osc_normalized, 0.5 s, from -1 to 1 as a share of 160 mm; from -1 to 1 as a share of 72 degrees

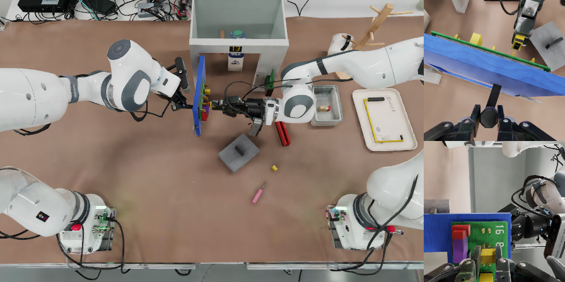R 363 17 226, 7 100 4, -4 -3 100, 20. L 380 139 211, 9 -36 -93, -97 -24 0, 23. Camera -89 21 1043, 35 1 -94, 0 -100 -1

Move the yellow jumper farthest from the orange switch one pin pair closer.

[-0.003, 0.007, -0.011, -0.009, 0.004, 0.012, 1.00, 0.000, 0.000, 0.000, 0.000, 0.000, 0.000, 1.00]
